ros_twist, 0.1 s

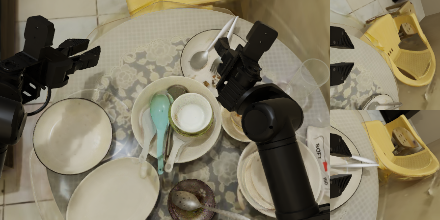R 678 -88 84, 74 5 -67, -21 -93 -30, 35. L 587 258 158, 68 -31 -67, -42 -91 0, 27. Camera 203 25 954, 30 4 -95, 13 -99 0

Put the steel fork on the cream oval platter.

right_twist: {linear: {x: 0.000, y: 0.003, z: 0.001}, angular: {x: 0.00, y: 0.00, z: 0.00}}
right_gripper: {position: 0.034}
left_twist: {linear: {x: -0.006, y: -0.007, z: -0.001}, angular: {x: 0.00, y: 0.00, z: 0.00}}
left_gripper: {position: 0.026}
